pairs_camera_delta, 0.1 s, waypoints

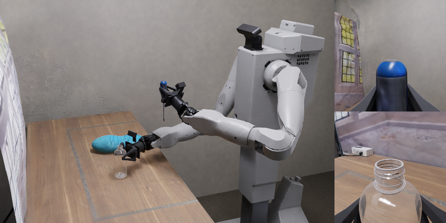R -236 219 1870, -67 26 -69, -74 -24 63, 61. L -18 -115 1876, -60 -65 46, 73 -23 64, 34. Base. Camera 968, 0 -94 -34

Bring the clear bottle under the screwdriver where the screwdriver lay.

R: position x=+0 y=-13 z=-4 rotation rx=-0.2 ry=-0.1 rz=+0.1 grip=-8 | L: position x=+0 y=+1 z=+1 rotation rx=+0.1 ry=+0.1 rz=-0.3 grip=-13 | base forward=+0 left=+0 turn_left=+0.0
